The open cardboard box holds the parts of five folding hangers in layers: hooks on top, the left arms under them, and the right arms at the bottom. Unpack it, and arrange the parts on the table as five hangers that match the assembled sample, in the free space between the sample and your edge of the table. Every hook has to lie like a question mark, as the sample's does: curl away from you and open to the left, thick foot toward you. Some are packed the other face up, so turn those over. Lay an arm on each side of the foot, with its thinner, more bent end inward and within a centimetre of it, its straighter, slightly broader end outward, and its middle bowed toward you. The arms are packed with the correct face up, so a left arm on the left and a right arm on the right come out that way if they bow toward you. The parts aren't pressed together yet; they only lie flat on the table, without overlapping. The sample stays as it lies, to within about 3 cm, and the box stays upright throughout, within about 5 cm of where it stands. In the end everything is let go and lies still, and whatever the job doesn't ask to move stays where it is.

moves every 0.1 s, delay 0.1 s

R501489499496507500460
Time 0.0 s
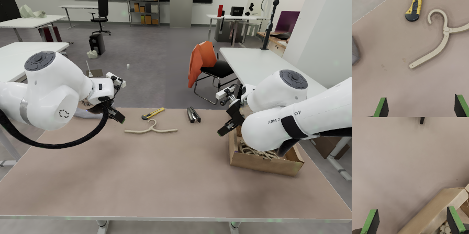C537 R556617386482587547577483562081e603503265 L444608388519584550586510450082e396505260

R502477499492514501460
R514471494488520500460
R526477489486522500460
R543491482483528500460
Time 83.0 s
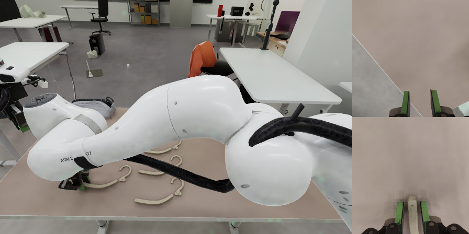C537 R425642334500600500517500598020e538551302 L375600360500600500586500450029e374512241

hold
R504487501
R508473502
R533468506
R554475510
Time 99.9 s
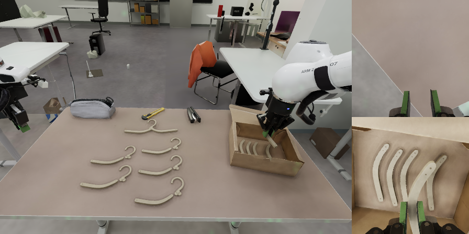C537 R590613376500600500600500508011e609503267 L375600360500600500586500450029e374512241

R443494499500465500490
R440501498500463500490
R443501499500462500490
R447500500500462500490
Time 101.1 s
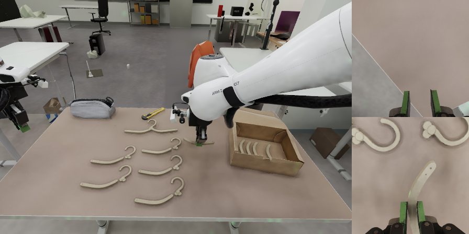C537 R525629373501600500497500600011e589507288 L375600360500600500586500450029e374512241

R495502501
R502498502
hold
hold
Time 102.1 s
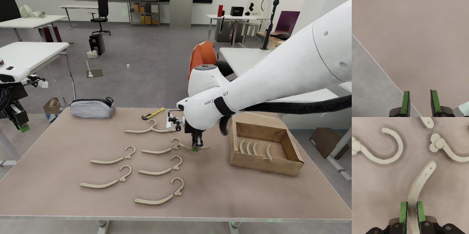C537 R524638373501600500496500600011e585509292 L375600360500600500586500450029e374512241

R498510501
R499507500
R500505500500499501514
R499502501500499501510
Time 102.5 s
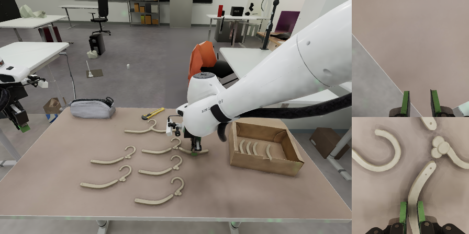C537 R524642373500600500496500600011e583511294 L375600360500600500586500450029e374512241

R499500501500500500510
hold
hold
hold
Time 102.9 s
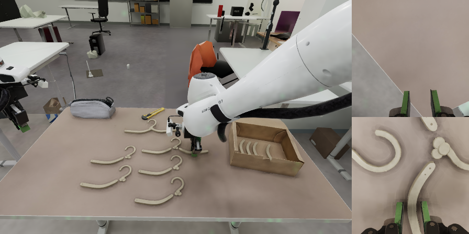C537 R524641374500600500495500600021e583511295 L375600360500600500586500450029e374512241

hold
R503485500500501500500
R506471500500502500500
R525455500500515500500
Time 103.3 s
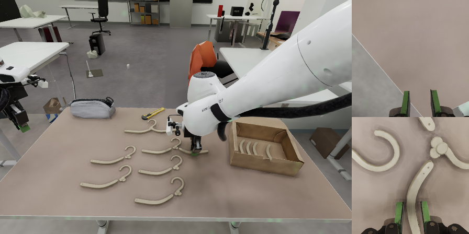C537 R525636374500600500497500600021e586509292 L375600360500600500586500450029e374512241

R541453501500527500500
R550460502500534500500
R546466500500537500500
R543475500500538499500
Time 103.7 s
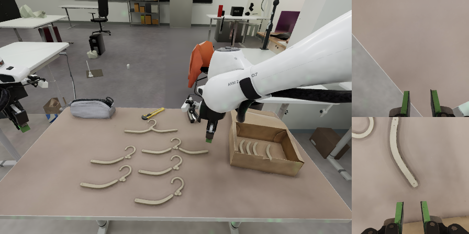C537 R542619375500600500544500590021e598505281 L375600360500600500586500450029e374512241

R543479500500538499500
R545485501500538500500
R546490501500538500500
R549496501500538500500
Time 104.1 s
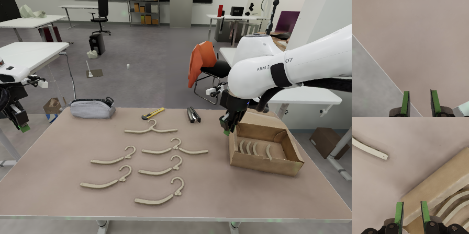C537 R561612376500600500586500551021e605503273 L375600360500600500586500450029e374512241

R551499501500538500500
R554504501501536500500
R556507501501533499500
R542525501501522500500
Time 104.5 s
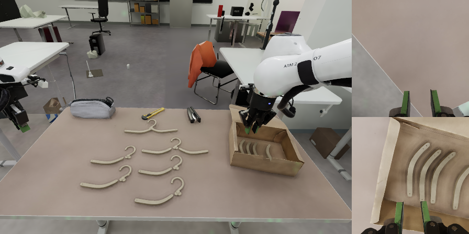C537 R584613377500600500600500499021e608503270 L375600360500600500586500450029e374512241

R528540501500513500500
R510546501500505500500
R502539502
R497517501
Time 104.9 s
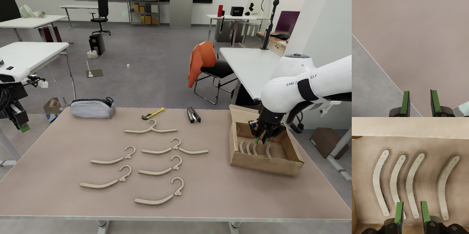C537 R591629377501600499599499489021e607503274 L375600360500600500586500450029e374512241

R499505500
R499497500
hold
hold
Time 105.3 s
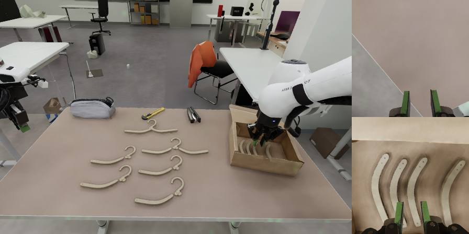C537 R591630377501600500599499489021e607504276 L375600360500600500586500450029e374512241

hold
hold
hold
hold
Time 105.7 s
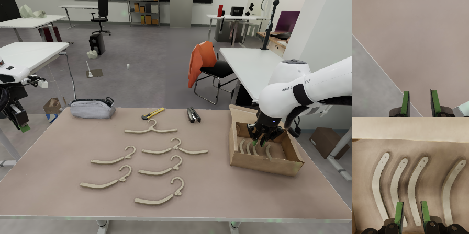C537 R590630377500600500599500489021e606504278 L375600360500600500586500450029e374512241

hold
R500513500
R499525501500501500500
R499529502
R499521503
R500510502
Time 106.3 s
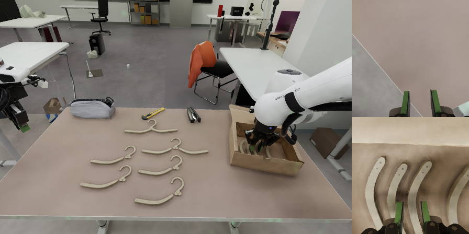C537 R590639377500600499599499488021e604504282 L375600360500600500586500450029e374512241

R501507501
R500505501501500500478
R499503501501500500478
R499501501500500500481
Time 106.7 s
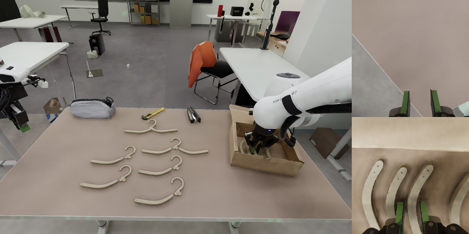C537 R590641377500600500599500488011e604505283 L375600360500600500586500450029e374512241

R500501501500500500488
R500501501500500500488
R500501501500500500488
R500485501
R500469501
R500445499500497500490
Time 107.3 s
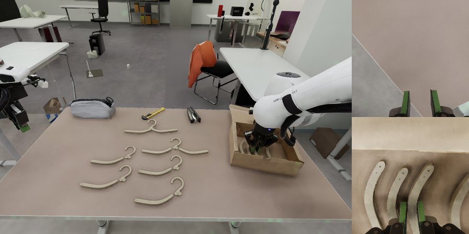C537 R590636378500600500599500488011e606504279 L375600360500600500586500450029e374512241

R499435496500494500490
R486445491499486500490
R474460486499480499490
R457483480500472499490
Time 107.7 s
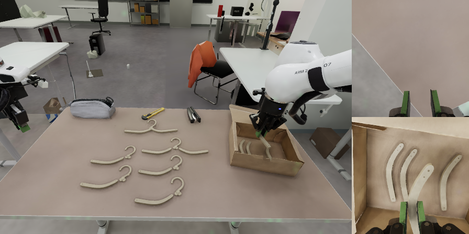C537 R584614375499600500600501507011e611503267 L375600360500600500586500450029e374512241

R449493475500466499490
R447500473500463500490
R449500475500462500490
R452499477500462500490
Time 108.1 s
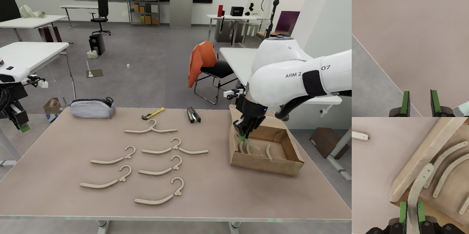C537 R562612365500600500581500558011e612504264 L375600360500600500586500450029e374512241

R452499476500462500490
R450506477500462500490
R449514478500462500490
R451529480500464500490
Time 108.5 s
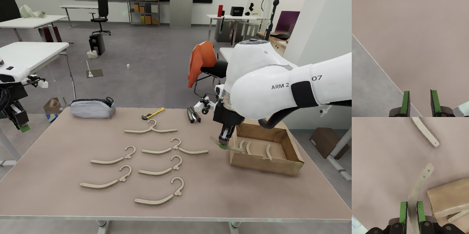C537 R541614355500600500536500593011e609503268 L375600360500600500586500450029e374512241

R453538480500467500490
R463537485500477500490
R471531488500486501490
R487514496500494501490
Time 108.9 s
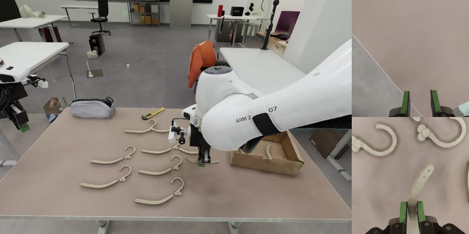C537 R525629348500600500500500600011e600504275 L375600360500600500586500450029e374512241

R496503499
R501497501
R501498500
hold
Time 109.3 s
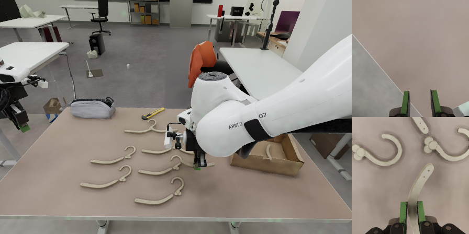C537 R524630347499600500499500600011e597504277 L375600360500600500586500450029e374512241

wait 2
R501512500
R500526499500501499490
R499530500
R497524501
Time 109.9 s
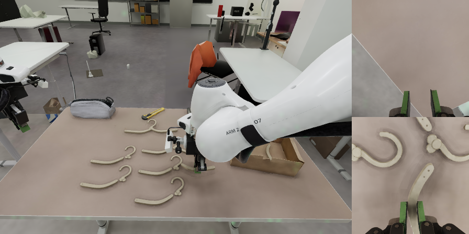C537 R524638347501600499500501600011e595505279 L375600360500600500586500450029e374512241

R498511501
R499508500
R499504500501500501514
R499502500500500501510
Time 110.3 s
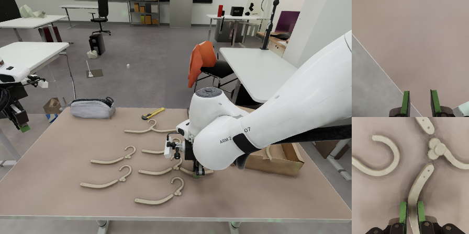C537 R524641347500600500500500600011e592505281 L375600360500600500586500450029e374512241

R500501500500500500510
hold
hold
hold
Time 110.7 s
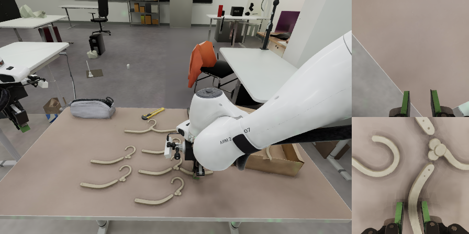C537 R524641347500600500500500600021e593505280 L375600360500600500586500450029e374512241

R503485501500501500500
R506470503500502500500
R525453509500515500500
R541451515500527500500
R551457519500534500500
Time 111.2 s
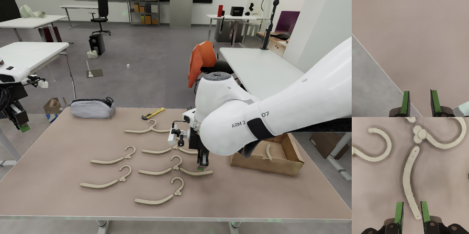C537 R533625351500600500521500598021e602504274 L375600360500600500586500450029e374512241

R548463517500538500500
R546474517500540499500
R548480518500540499500
R550489519500539499500
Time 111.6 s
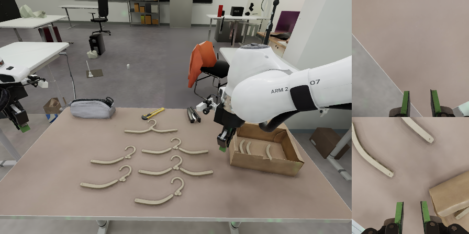C537 R553613359500600500572500569021e612504265 L375600360500600500586500450029e374512241

R553495521500539500500
R556502522500537500500
R558506523500534500500
R543523518500523500500
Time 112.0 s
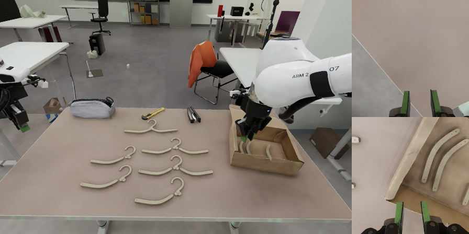C537 R576612368500600500598500521021e613504264 L375600360500600500586500450029e374512241

R529540513500513500500
R509547506501505500500
R503540503
R498519500e490500510
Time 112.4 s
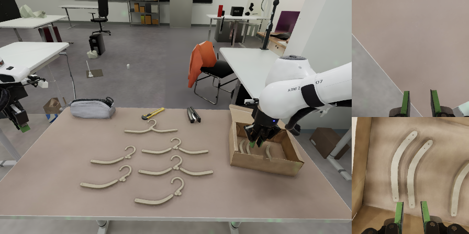C537 R584629371500600500600500509021e610503270 L375600360500600500586500450029e374512241

R499506500e494500504
R499498501
hold
hold
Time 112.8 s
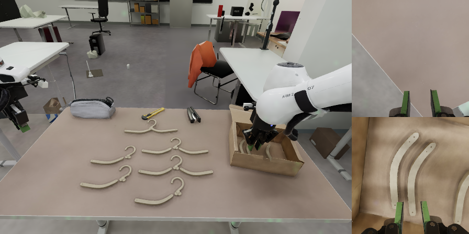C537 R584630371500600501600500509021e608503273 L375600360500600500586500450029e374512241

hold
R499512500
R499524500
R499528501
R499522502
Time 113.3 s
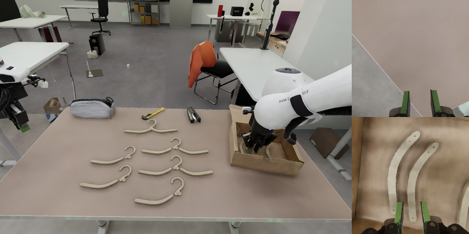C537 R584638371500600500600500509021e606504276 L375600360500600500586500450029e374512241

R499510501
R500507501
R499504501500500500478
R499502501500500500478
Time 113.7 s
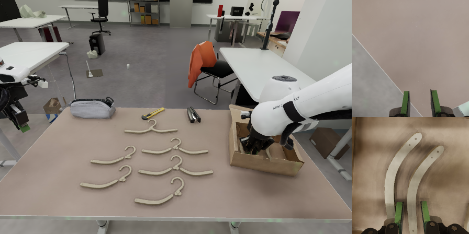C537 R584641371500600500600500509019e605504279 L375600360500600500586500450029e374512241

R499501501500500500481
R500500501500501500488
R500501501500501500488
R500501501500500500488
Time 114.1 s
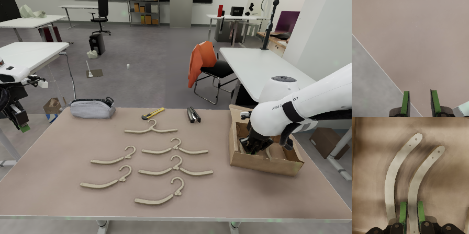C537 R584641371500600500600500509011e605504279 L375600360500600500586500450029e374512241

R500485501
R500470500
R499446498500497500490
R500435496500494499490
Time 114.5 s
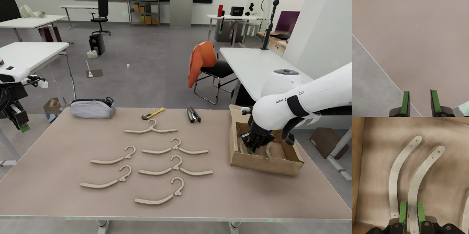C537 R583630372499600501599501511011e608504273 L375600360500600500586500450029e374512241

R490444487499487499490
R482459479499480499490
R467483467500472499490
R462493461500466500490
